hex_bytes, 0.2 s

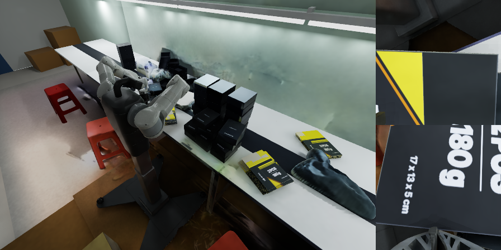R -309 923 1038, -23 87 44, 88 0 47, 0. L -377 910 1199, 13 93 -35, -34 38 86, 80. Camera 974, -1 67 74, 100 1 0

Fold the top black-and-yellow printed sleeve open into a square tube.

7F180A82B800800800FFF7F580883D7F87F3801000
